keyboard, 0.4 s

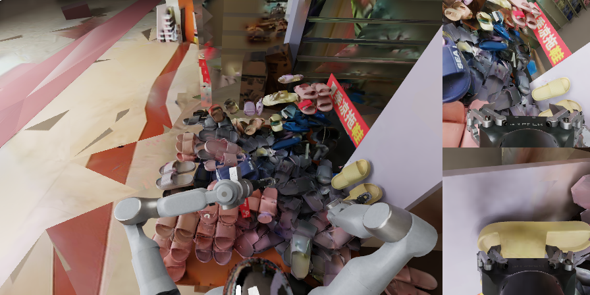R 720 927 549, 74 42 53, -47 88 -4, 82. L 235 804 564, 71 47 53, 68 -66 -32, 101. Camera 1263, 1 72 69, 100 -1 0

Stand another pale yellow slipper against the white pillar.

R> f1 z5
